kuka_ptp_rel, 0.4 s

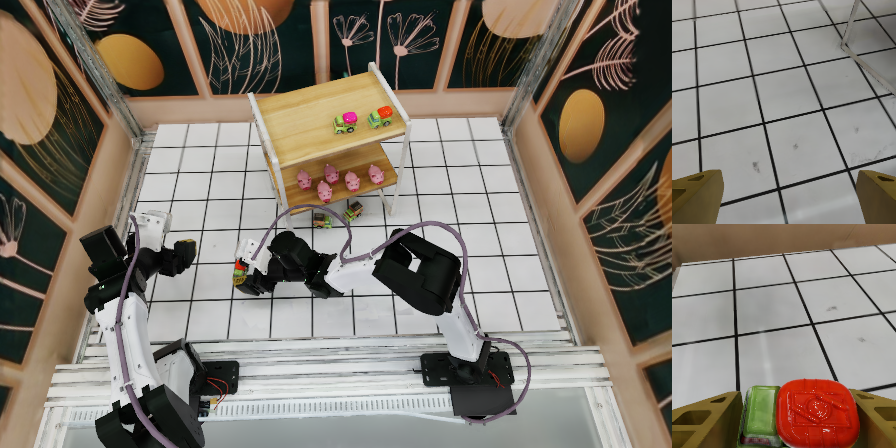R joints 63 119 64 32 -15 -8, 225 202 87, 19 90 -39, 98 -20 1, 49. L joints 27 48 35 -32 34 27, 262 334 173, 79 -22 -58, -26 -96 2, 67. Camera -178 -9 967, 51 -2 -86, -3 -100 0

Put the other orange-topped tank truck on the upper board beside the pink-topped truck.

R: PTP_REL {A1 0.84, A2 -16.29, A3 -0.26, A4 -15.98, A5 15.84, A6 7.22}
R: GRIP(42.4)
L: GRIP(67.8)
